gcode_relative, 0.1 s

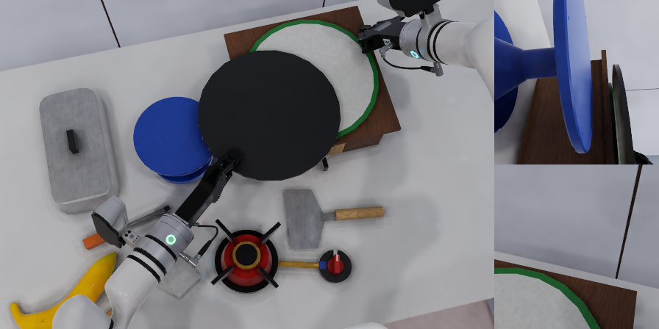R 588 -301 127, 61 20 -77, 31 -95 -1, 0. L 426 -35 127, 64 -75 -17, 11 -13 99, 8. Camera 109 27 1024, 32 -8 -94, -25 -97 0

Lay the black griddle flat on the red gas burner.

T2 G91 G1 X-0.1 Y0.0 Z7.4 A-0.5 B-0.5 C0.0 S0.0
